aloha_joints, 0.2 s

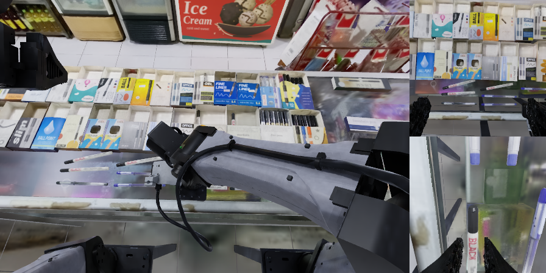R joints 55 104 61 -40 -3 -35, 184 46 24, 3 12 -99, 100 -1 2, 23. L joints 13 76 100 -85 7 10, 270 273 330, 48 0 -87, 0 -100 0, 94. Camera 57 7 558, 45 1 -89, 2 -100 0
[0.222, 1.323, 1.738, -1.483, 0.115, 0.181, 1.00, 0.964, 1.817, 1.063, -0.698, -0.050, -0.608, 0.24]

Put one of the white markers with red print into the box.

[0.206, 1.308, 1.696, -1.462, 0.096, 0.108, 1.00, 0.962, 1.829, 1.067, -0.705, -0.047, -0.610, 0.25]
